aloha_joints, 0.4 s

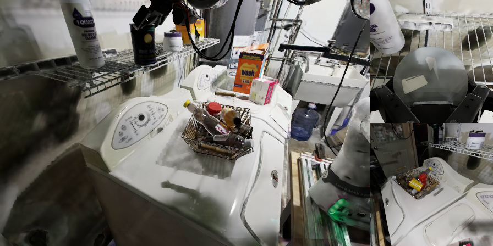R joints 2 9 3 -91 -2 146 2, 777 59 415, 70 5 -71, 7 -100 0, 89. Camera 324 606 479, 37 -76 -53, -89 -45 3
[0.035, 0.163, 0.047, -1.593, -0.039, 2.545, 0.039, 1.00]

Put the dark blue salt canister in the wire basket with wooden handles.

[0.034, 0.161, 0.047, -1.588, -0.036, 2.540, 0.036, 0.55]
